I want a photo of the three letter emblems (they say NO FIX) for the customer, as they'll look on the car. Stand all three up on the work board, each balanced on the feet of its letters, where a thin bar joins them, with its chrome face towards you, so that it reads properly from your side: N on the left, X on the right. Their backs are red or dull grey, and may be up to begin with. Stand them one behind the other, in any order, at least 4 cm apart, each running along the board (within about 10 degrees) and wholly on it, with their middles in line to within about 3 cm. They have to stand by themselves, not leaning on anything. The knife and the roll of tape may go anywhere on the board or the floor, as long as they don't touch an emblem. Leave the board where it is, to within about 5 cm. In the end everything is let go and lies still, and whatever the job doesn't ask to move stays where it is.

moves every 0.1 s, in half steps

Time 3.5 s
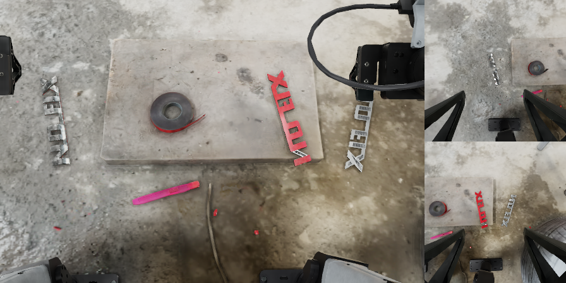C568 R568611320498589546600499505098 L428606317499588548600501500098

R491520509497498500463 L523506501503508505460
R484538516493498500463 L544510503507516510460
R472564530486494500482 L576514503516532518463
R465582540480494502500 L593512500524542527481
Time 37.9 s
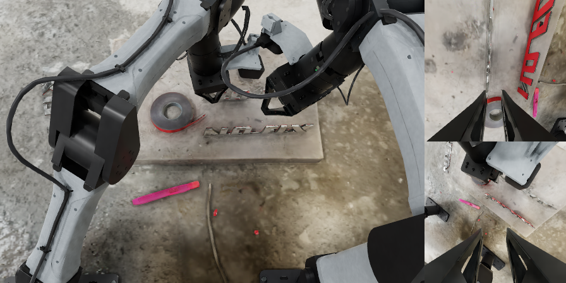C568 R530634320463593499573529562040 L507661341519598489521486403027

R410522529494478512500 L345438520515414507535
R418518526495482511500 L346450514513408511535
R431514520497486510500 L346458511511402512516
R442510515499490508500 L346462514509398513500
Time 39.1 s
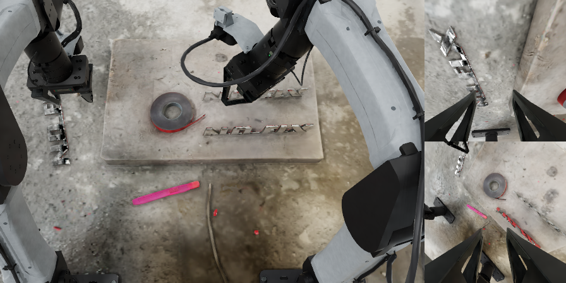C568 R515638325459591492564535569040 L437669340508599493599493511061

R496500501 L395476511514458517500
L407484510513468515500
L434496510510482515500
L455504510509490513500
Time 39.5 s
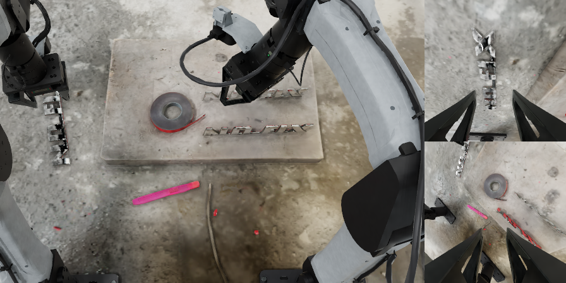C568 R515638325458591492563535569040 L426671340506600496596495526061

L471498508508496511500
L474486509508496511500
L473476514511498512500
L473474514513498511500
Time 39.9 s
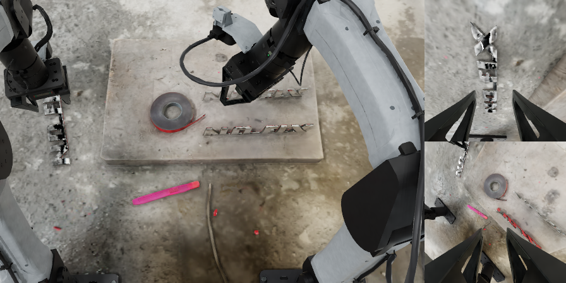C568 R515638325458591492563535569040 L426673339506600494596496527061

L473474514511498512500
L473474514511498512500
L476472512510498510500
L484474512510498507500
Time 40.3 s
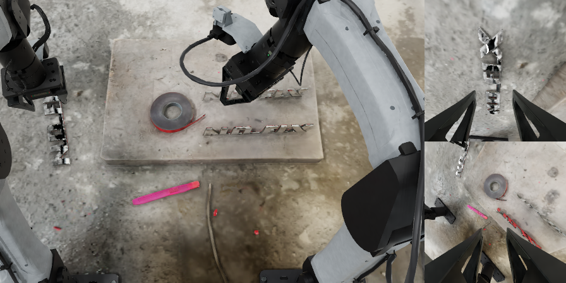C568 R515638325458591492563535569040 L424673339503600495596498528061

L489474513511500505500
L495474511510500503500
L497480507506500501500
L499490506
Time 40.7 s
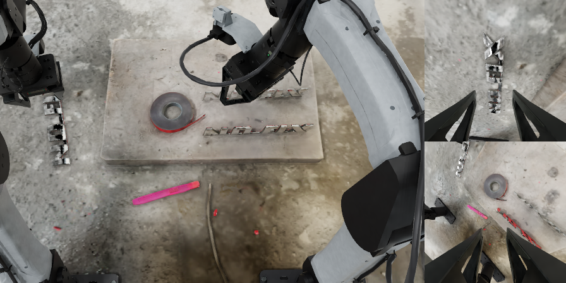C568 R515638325458591492563535569040 L423671340501600498596499528061

L501496504
L501496504
L501496504
hold
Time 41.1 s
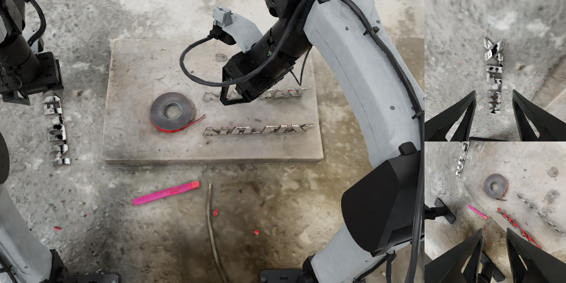C568 R515638325458591492563535569040 L422670341501600500596499528061

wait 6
L502504499
L502504499
L500522500
L498540501
L499558498
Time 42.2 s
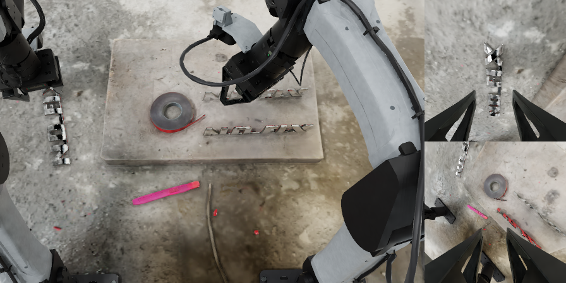C568 R515638325458591492563535569040 L422670344500600504596499528061

L500578486492502499500
L503584476488502496500
L503578473486502498500
L504562478489502498500
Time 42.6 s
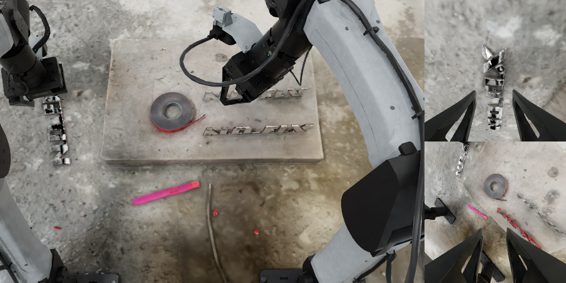C568 R515638325458591492563535569040 L421678344500600504596499528061

L504554478489502498500
L505544477490502497500
L505540477490502497500
L505534477490502497500
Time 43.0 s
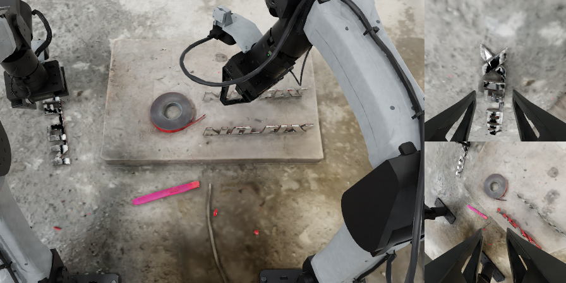C568 R515638325458591492563535569040 L421680344500600504596499528061

L504532478489500498500
L504532478489500498500
L505532479489500498500
L504528482492502499500
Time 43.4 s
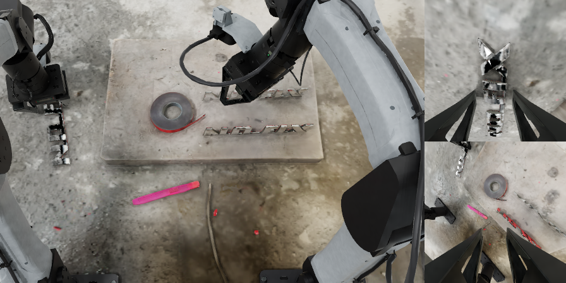C568 R515638325458591492563535569040 L422682343501600501596499528061

L502516489
L503514490
L503514490
L503514490496500498463
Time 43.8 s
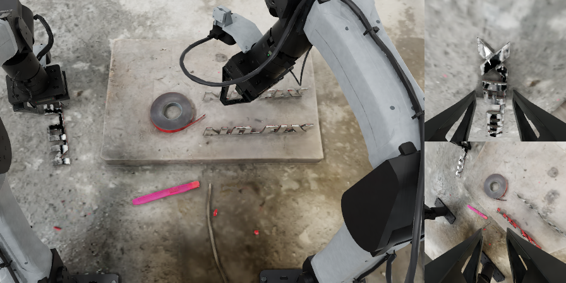C568 R515638325458591492563535569040 L422682343502600501596498527052

L503514490496500498463
L498512487494500502482
L499512488494500502489
L499512488494500502489
L499512488494500502489
L499492488494500502490
L499474488494500502490
